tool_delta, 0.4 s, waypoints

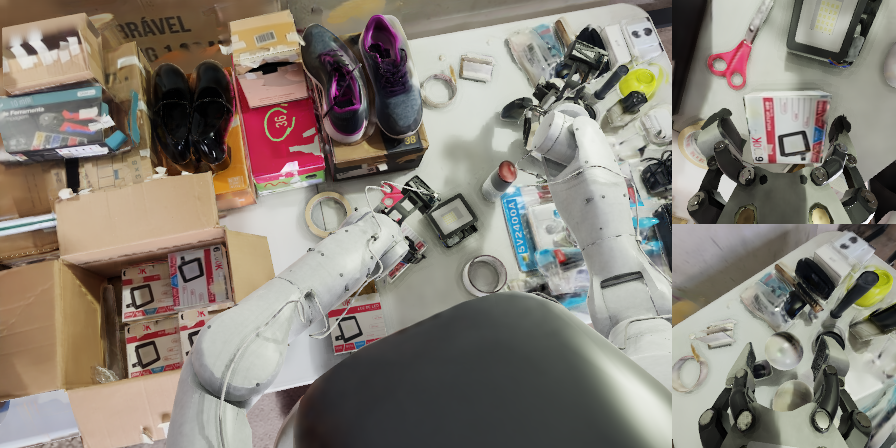R 469 962 575, 27 56 78, 92 8 -38, 80. L 127 1026 271, 29 91 29, 69 1 -72, 119. Camera 1061, 0 96 28, 100 0 0

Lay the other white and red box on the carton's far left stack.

R500499513500500501490 L496503510499500499491
